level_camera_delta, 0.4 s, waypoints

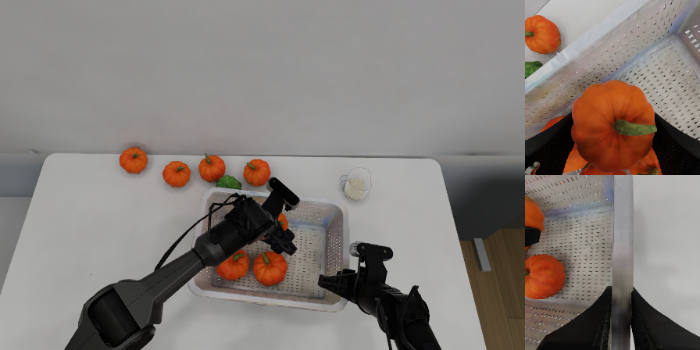R 184 824 226, -21 84 50, 95 29 -10, 14. L 31 836 342, 19 93 32, 74 7 -66, 71. Camera 1002, 1 87 50, 100 -2 0

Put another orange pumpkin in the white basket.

R500500500499500500486 L508530501497500506460
